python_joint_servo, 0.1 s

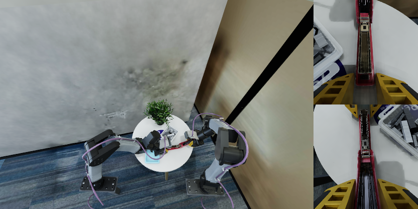R joints -8 100 57 -61 -37 -112, 249 -246 55, -11 62 -78, 99 17 -1, 26. L joints -55 111 51 14 17 16, 217 -90 16, 14 -71 -68, -98 -20 0, 26. Camera -110 -50 884, 64 3 -77, 3 -100 -2
right.servo_j([-0.135, 1.746, 1.002, -1.067, -0.641, -1.955])
right.gripper.move(0.026)
left.servo_j([-0.967, 1.940, 0.897, 0.248, 0.294, 0.284])
left.gripper.move(0.026)

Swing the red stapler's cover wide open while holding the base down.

right.servo_j([-0.125, 1.776, 0.973, -1.004, -0.620, -1.961])
right.gripper.move(0.024)
left.servo_j([-0.973, 1.943, 0.907, 0.238, 0.294, 0.285])
left.gripper.move(0.015)
